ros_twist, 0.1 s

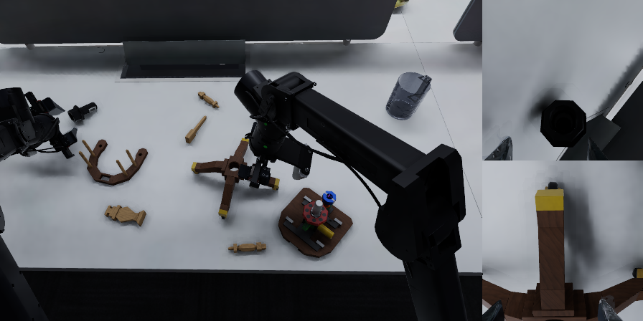R 392 -9 84, 7 22 -97, -96 26 -1, 64. L 563 461 44, 73 -1 -68, 62 44 66, 48. Camera 4 4 707, 54 2 -84, -1 -100 -3

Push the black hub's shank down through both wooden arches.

right_twist: {linear: {x: -0.003, y: -0.002, z: -0.003}, angular: {x: 0.00, y: 0.00, z: 0.00}}
right_gripper: {position: 0.065}
left_twist: {linear: {x: -0.004, y: 0.002, z: -0.004}, angular: {x: -0.05, y: 0.01, z: -0.02}}
left_gripper: {position: 0.050}
